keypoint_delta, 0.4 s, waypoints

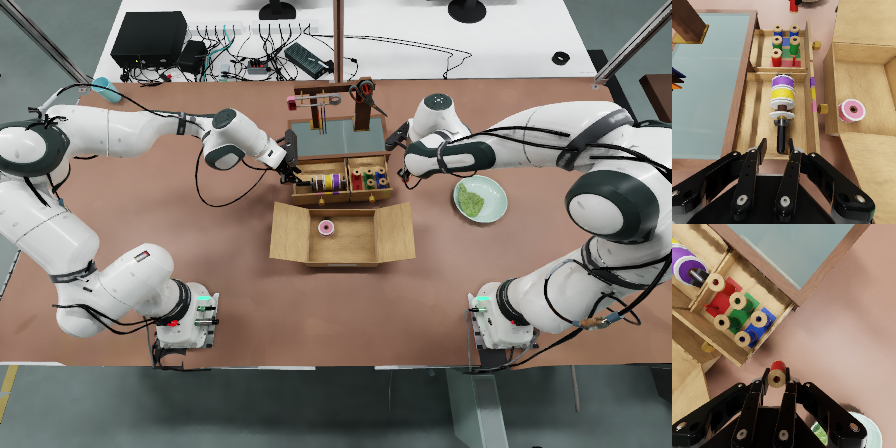R 247 923 549, 0 100 -1, 70 1 71, 29. L -150 926 553, 45 89 3, 7 0 -100, 38. Camera 1027, -1 93 37, 100 1 0

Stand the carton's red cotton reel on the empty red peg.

R416438488523501522483499481 L499500500502500504502500495
